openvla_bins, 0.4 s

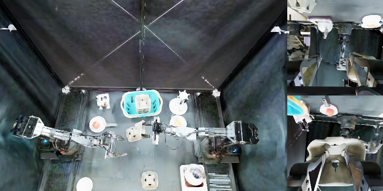R -18 196 1024, -96 -1 27, -10 93 -34, 42. L -103 298 1022, 97 19 14, 10 -86 49, 60. Camera 1254, 2 -44 -90

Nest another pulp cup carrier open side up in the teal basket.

135 67 158 142 217 97 253 157 202 149 123 76 176 255
